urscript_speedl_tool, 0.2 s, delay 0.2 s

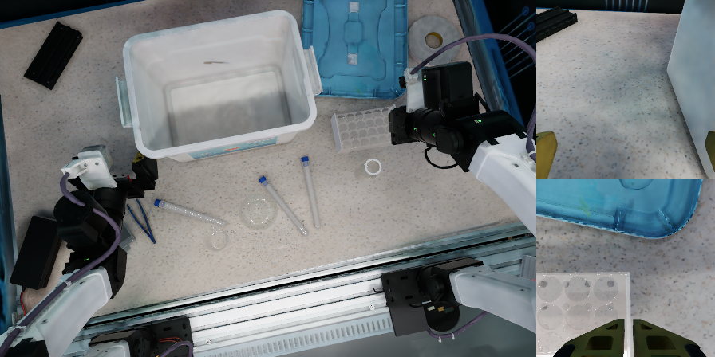R 272 678 226, -7 91 40, 99 1 16, 2. L -294 674 151, -5 40 92, 99 -11 10, 93. Camera 761, 0 99 15, 100 0 0

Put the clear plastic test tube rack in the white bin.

speedl(in_tool([0.015, 0.004, -0.015, 0.01, 0.00, 0.02]), a=5) # right
rq_move(255) # right
speedl(in_tool([0.000, 0.000, 0.000, 0.00, 0.00, 0.00]), a=5) # left
rq_move(0) # left
